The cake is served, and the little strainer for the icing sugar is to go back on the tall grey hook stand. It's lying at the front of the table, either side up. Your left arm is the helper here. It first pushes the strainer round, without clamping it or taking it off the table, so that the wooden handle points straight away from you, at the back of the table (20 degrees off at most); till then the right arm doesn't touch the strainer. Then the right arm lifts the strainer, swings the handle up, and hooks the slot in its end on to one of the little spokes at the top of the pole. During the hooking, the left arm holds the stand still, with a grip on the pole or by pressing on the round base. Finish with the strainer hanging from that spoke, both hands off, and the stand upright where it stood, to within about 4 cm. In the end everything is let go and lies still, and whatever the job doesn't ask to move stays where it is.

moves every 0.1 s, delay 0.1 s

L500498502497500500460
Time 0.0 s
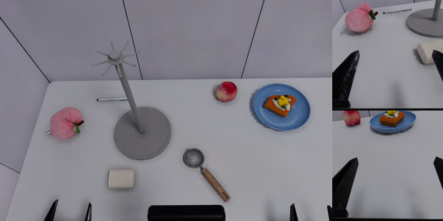C560 R582695282506506600599511494094 L417693286506509599599510493093

L500495503495500499460
L500490509489499497460
L500487513485499496460
L500487520481499497460
L501488524481499497468
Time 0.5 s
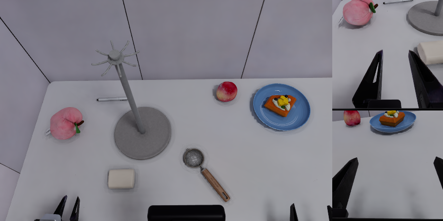C560 R582695282506506600599511494094 L416690290504525597600506494024

L502491529481499497484
L504493532482500497500
L515495532485505498500
L523496531489509499500
L523498523493511499500
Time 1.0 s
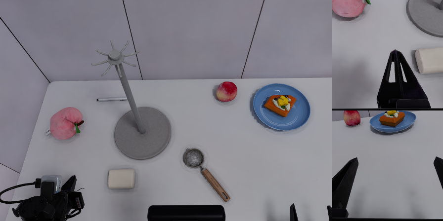C560 R582695282506506600599511494094 L419687304507551586600500492000

L525499519496510499500
L530498518497511500500
L537498519497514500500
L524499513498509499500
L525500510498508500500
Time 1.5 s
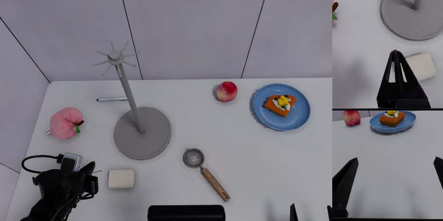C560 R582695282506506600599511494094 L432687313522558579597499474000

L531501510498509500500
L540502513497512500500
L526502508498508500500
L527502506499507500500
L533502504499509500500
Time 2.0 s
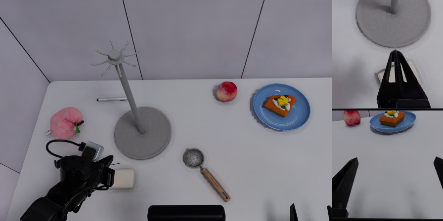C560 R582695282506506600599511494094 L445688318532561573592498461000

L541505505498511500500
L527504503498507500500
L527504501498507500500
L533504499499508500500
L541507499499510501500
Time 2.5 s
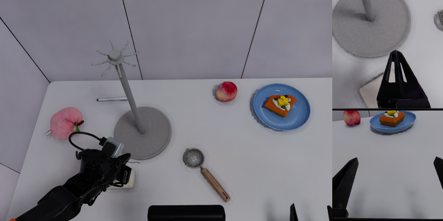C560 R582695282506506600599511494094 L458690319540563566586498450000

L528505499499507501500
L527505497499506500500
L532505494499507500500
L540508492498510501500
L527506494499507501500
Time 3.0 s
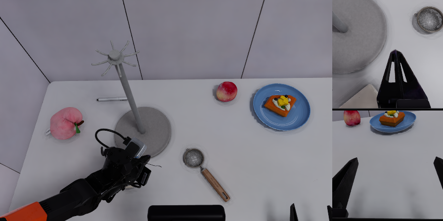C560 R582695282506506600599511494094 L473694318547566559579498439000

L526505493500506500500
L531506489499507500500
L538510486499509501500
L526507491499506501500
L525507489499506500500
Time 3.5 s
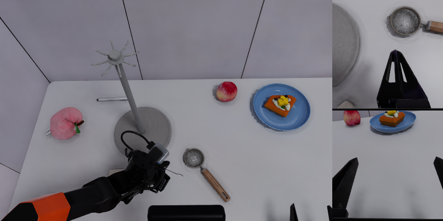C560 R582695282506506600599511494094 L487698314552568552572499430000

L529507486500506500500
L535511481499508501500
L524508486499506501500
L523507486500506500500
L527508482500507500500
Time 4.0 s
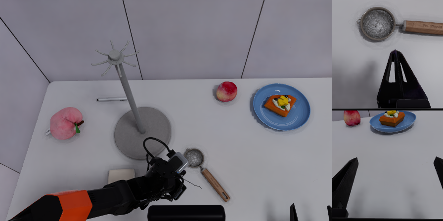C560 R582695282506506600599511494094 L499702308555569546565499424000

L533511477499508501500
L522508484499505501500
L519506485500505500500
L518506485500504500500
L519507483500505500500
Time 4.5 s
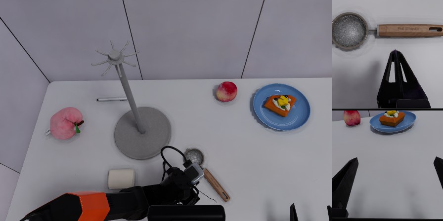C560 R582695282506506600599511494094 L509707301558571541557500418000

L516506486500504500500
L513504489500503500500
L511502491
L509501492500502499500
L508501492
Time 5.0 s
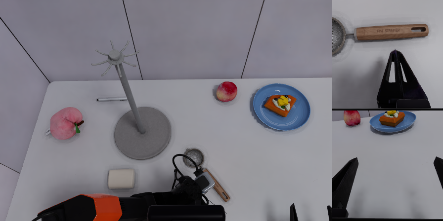C560 R582695282506506600599511494094 L515710296559571538553501415000

L507501493500502499500
L507502492
L507501493500502500500
L507501494
L505499496
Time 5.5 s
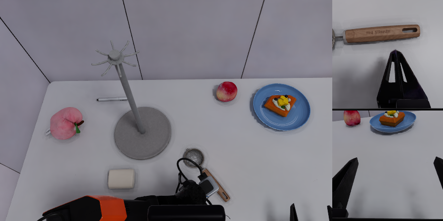C560 R582695282506506600599511494094 L517711294560571536551501414000

L502499497
L502498498
L502498498
L502498498
L501499499
hold
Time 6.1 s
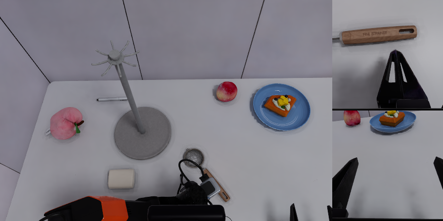C560 R582695282506506600599511494094 L518711293560571536551501414000

hold
L501504499
L501509499
L502519499
L502528498499501501500
L506526502
L510519505
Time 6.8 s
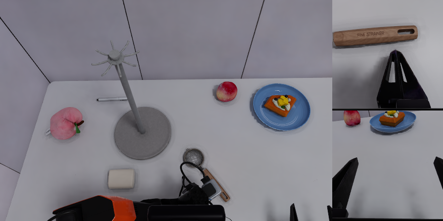C560 R582695282506506600599511494094 L520717293561570536550500414000

L518509513
L526502518
L527501522
L526502524
L522502527
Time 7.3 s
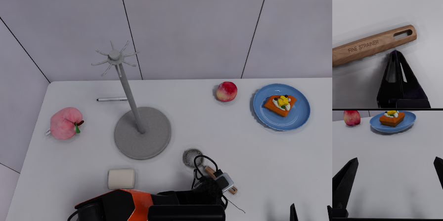C560 R582695282506506600599511494094 L530720299561571535550500413000

L520501529
L517501532
L515501533
L511501535
L508501536
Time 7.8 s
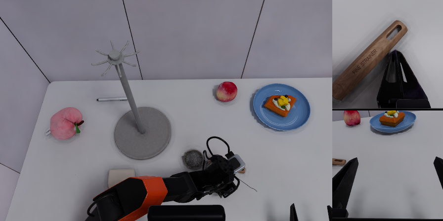C560 R582695282506506600599511494094 L539720313561571535550500413000

L504501537
L500502537
L496502537
L494502537
L490501536
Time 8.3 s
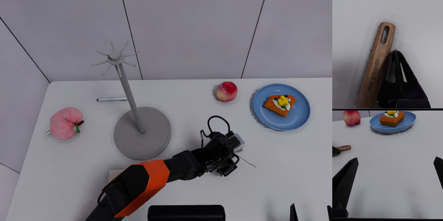C560 R582695282506506600599511494094 L540720329561571535550500413000

L487502535
L483502533
L480501532
L477502529
L475501528
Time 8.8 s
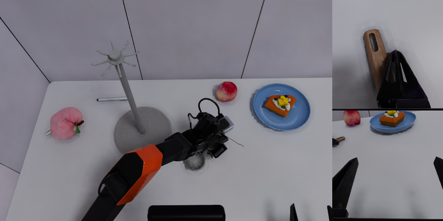C560 R582695282506506600599511494094 L533720344561571535550500413000

L472502524
L473502520
L478502513
L482502509
L484502506
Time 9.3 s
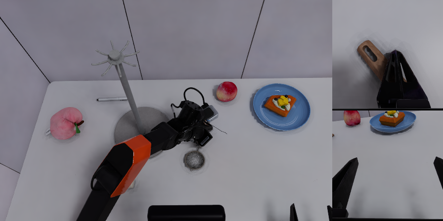C560 R582695282506506600599511494094 L523719353561570536550500413000

L484503506
L486504505
L488504504
L490505503
L490506502
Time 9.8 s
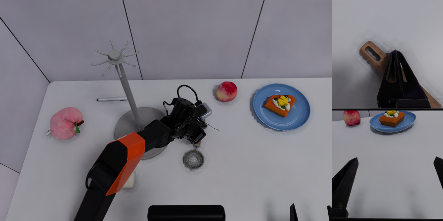C560 R582695282506506600599511494094 L518718355562570536550500413000

L489506502
L488506502
L489506502
L492507501
L495507500
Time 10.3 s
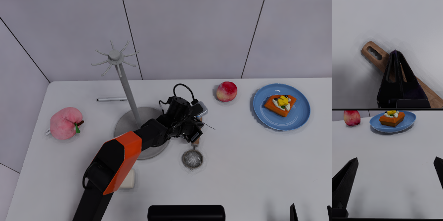C560 R582695282506506600599511494094 L516718356562569536550500413000

L496508499
L495507499
L496507499
L496507499
L497507499
L497506499
L497506499
R500498501497500499464 L498499498
